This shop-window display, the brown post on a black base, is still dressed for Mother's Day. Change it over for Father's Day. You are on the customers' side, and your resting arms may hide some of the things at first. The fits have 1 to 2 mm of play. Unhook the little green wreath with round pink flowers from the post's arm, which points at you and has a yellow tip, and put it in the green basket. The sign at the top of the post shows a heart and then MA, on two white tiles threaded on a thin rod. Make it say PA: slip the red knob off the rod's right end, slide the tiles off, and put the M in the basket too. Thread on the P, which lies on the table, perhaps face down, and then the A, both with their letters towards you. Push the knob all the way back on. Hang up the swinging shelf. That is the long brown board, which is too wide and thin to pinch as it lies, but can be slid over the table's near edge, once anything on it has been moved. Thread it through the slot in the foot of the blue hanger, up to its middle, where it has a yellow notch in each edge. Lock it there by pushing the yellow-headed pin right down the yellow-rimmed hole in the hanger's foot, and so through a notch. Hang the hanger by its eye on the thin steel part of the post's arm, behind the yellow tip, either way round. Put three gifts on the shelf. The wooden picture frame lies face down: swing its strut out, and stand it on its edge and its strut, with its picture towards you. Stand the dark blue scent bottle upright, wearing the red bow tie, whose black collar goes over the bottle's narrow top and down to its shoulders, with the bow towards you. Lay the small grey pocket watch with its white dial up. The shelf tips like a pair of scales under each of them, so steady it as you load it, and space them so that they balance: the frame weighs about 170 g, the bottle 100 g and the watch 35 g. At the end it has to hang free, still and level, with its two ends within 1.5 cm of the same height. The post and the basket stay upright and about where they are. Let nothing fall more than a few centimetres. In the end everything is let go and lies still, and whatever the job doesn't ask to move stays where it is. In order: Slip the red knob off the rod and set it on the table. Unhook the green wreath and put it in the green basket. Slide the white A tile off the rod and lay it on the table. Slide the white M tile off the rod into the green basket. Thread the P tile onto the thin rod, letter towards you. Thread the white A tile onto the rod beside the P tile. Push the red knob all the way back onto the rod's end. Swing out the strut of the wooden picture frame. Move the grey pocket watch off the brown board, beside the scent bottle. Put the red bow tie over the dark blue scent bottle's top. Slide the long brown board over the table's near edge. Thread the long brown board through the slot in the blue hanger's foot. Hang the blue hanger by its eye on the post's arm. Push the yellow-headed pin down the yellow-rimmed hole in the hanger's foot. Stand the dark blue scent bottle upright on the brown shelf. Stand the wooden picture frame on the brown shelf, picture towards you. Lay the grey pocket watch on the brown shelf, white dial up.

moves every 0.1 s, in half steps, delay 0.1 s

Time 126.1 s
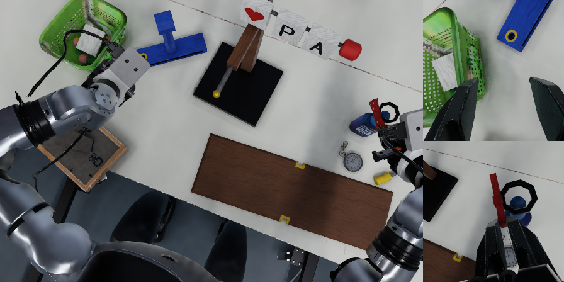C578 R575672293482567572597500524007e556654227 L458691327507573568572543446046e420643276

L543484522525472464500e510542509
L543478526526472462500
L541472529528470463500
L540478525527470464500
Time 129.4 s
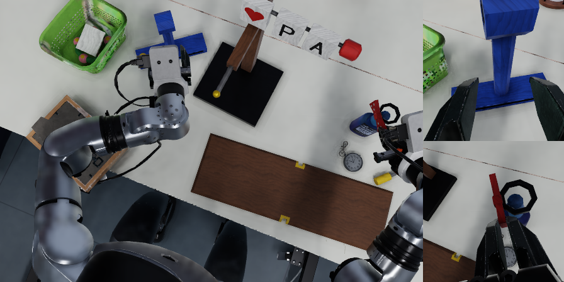C578 R576673292481567572597501524006e556654227 L479687336491537592600501510046e440667281

R498534501
R498538501
R501532502
R501524504
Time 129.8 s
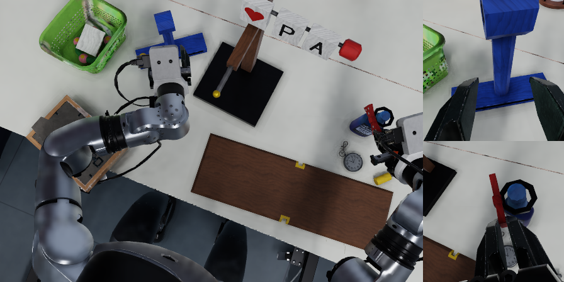C578 R576679292478567571596503527006e556656227 L479687336491537592600501510046e440667281

R501514502
R500514500
R500514500
R500518500
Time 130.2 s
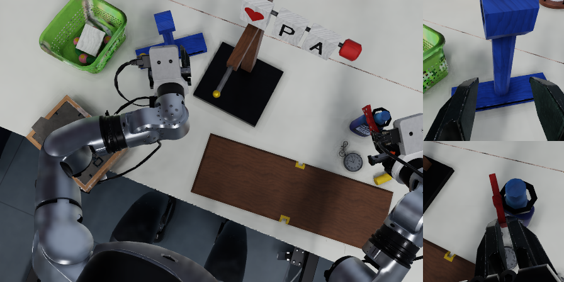C578 R576682293478567571596503527006e555657228 L479687336491538592600501510046e440667281

R500518500
R498516501
R498510501
R500504500
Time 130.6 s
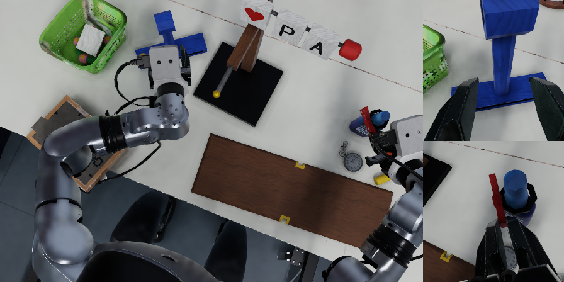C578 R576684293478567571596503527006e555658228 L479687336491538592600501510046e440667281

hold
hold
hold
hold
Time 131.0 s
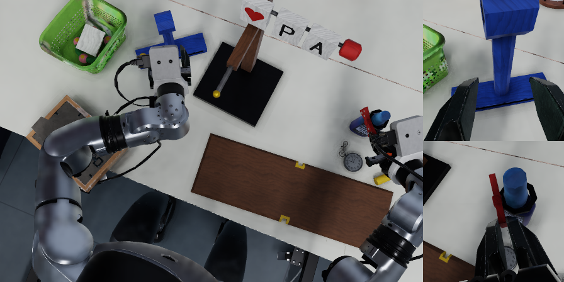C578 R576684293478567571596503527006e555658228 L479687336491538592600501510046e440667281

R498500501501500502514
R498502501501500502513
R498502501500500500509
hold
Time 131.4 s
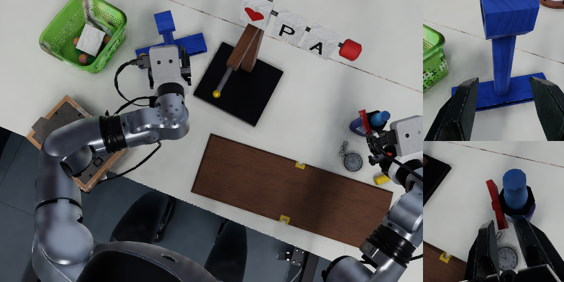C578 R576684293478567571596503527018e555658228 L479687336491538592600501510046e440667281

hold
hold
R505478474
R511458451497496499500
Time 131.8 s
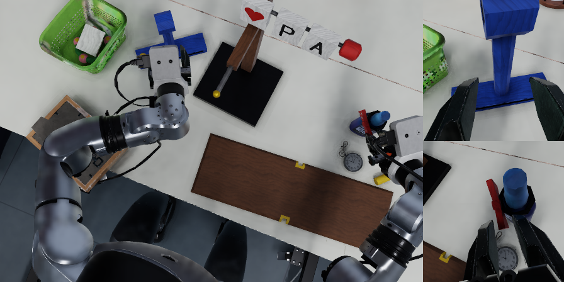C578 R577684292479567571596503526019e555658226 L479687336491538592600501510046e440667281

R489464451490482497540
R463484467485470495540
R447512474479462495528
R449522473474462493508
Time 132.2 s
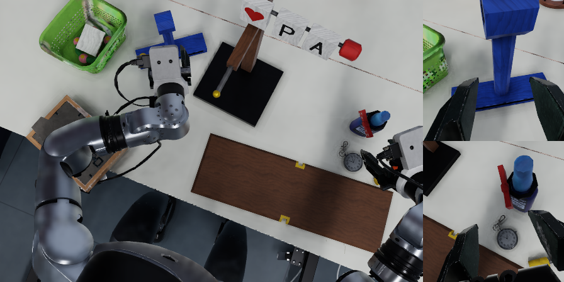C578 R573680285471573562592503539059e557656222 L479687336491538592600501510046e440667281

R449528473473462491500
R451530474473462491500
R450534477473462491500
R451538479473462491500e501486508
